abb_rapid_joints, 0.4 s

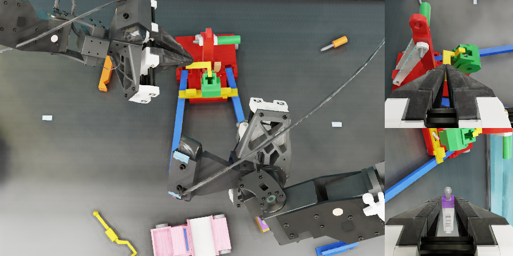R joints 23 9 16 -45 80 38, 31 -79 157, 71 9 -70, 71 -13 69, 13. L joints 27 4 40 60 -23 -45, 144 16 143, 6 -86 -50, -100 -8 1, 0. Camera -149 -10 780, 27 2 -96, 3 -100 -1
T_ROB_R: MoveAbsJ [22.8,8.7,16.5,-45.4,80.5,37.9], vmax, fine, tool0;
T_ROB_R: g_MoveTo 13.3;
T_ROB_L: MoveAbsJ [26.8,4.1,40.1,59.5,-23.2,-45.1], vmax, fine, tool0;
T_ROB_L: g_MoveTo 0.0;

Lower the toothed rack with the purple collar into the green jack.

T_ROB_R: MoveAbsJ [25.3,12.7,11.5,-55.3,85.7,57.1], vmax, fine, tool0;
T_ROB_R: g_MoveTo 0.0;
T_ROB_L: MoveAbsJ [26.7,3.8,40.0,59.1,-23.2,-44.6], vmax, fine, tool0;
